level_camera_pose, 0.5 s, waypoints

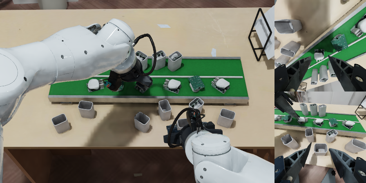R 118 803 443, -7 69 72, 100 0 10, 51. L -12 783 580, 22 94 26, -74 -1 67, 50. Camera 869, -2 82 57, 100 2 0
R530701361493569572600500510051 L497696395522594526426499567050

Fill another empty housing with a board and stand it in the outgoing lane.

R530709361493570571599500510052 L497704395523594526425500566051
